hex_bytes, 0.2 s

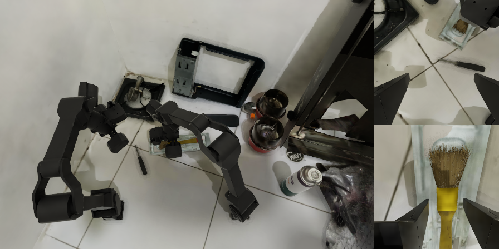R -64 845 375, 2 100 -1, -12 2 99, 45. L -254 709 353, 27 95 16, 59 -3 -81, 85. Camera 862, -1 88 48, 100 1 0

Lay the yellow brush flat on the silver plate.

8008008008017FF80D870800800800800800800001
